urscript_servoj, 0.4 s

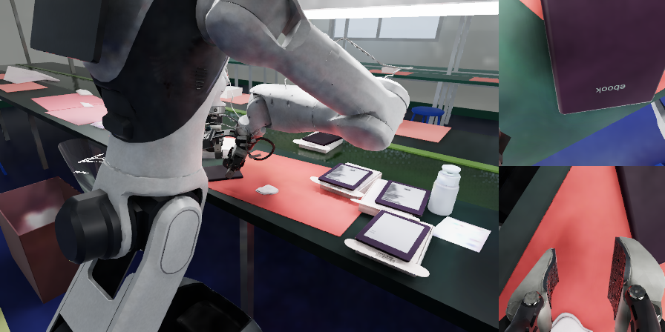R joints -36 -50 0 -120 -63 -41 50, 191 8 60, -11 45 -89, 78 59 20, 39. L joints -27 -72 64 -112 -46 11 -19, 264 144 53, -12 -14 -98, -56 -81 18, 120. Camera -421 -605 460, 69 60 -40, 66 -76 0
servoj([-0.6250, -0.8753, 0.0085, -2.1019, -1.0956, -0.7166, 0.8760]) # right
rq_move(173) # right
servoj([-0.4627, -1.2591, 1.1163, -1.9535, -0.8107, 0.1927, -0.3302]) # left
rq_move(1) # left

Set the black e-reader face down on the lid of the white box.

servoj([-0.5977, -0.8914, -0.0253, -2.0912, -1.0957, -0.6980, 0.8642]) # right
rq_move(175) # right
servoj([-0.4622, -1.2469, 1.1226, -1.9475, -0.8059, 0.1784, -0.3292]) # left
rq_move(0) # left
